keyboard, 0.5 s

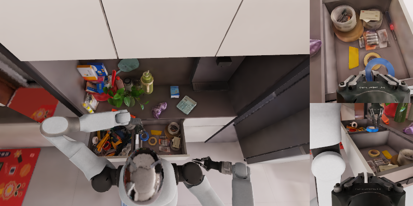R 268 1080 125, -84 47 27, 31 0 95, 7. L -79 1091 328, 43 90 -5, -13 1 -99, 16. Camera 1327, 0 88 48, 100 0 0

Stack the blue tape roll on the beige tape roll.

R> x1 L> d45 f93 s1 x15
